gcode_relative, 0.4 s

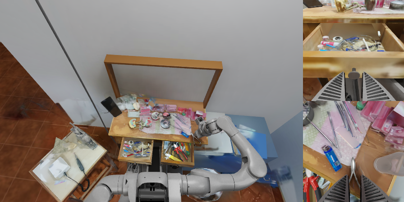R 410 -325 70, 25 10 -96, 38 -92 0, 24. L 209 153 -62, 84 -9 -53, -10 -99 0, 35. Camera -130 -16 1334, 56 2 -83, 1 -100 -2

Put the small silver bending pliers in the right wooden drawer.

T1 G91 G1 X2.0 Y2.6 Z-23.5 A-0.5 B0.4 C-0.4 S25.1
T2 G91 G1 X0.0 Y0.0 Z0.0 A0.0 B0.0 C0.0 S36.1
